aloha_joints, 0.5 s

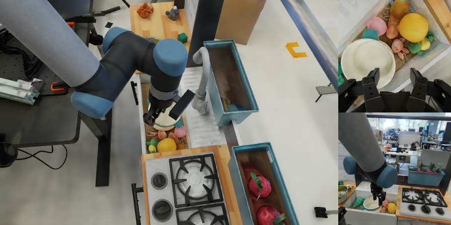R joints -208 -41 102 -145 -95 10, 564 -167 24, -15 -2 -99, -60 -79 11, 55. Camera 580 -488 669, 3 46 -89, 100 -5 1
[-3.622, -0.707, 1.788, -2.534, -1.659, 0.178, 0.64]

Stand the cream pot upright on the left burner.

[-3.623, -0.652, 1.784, -2.584, -1.658, 0.177, 0.36]
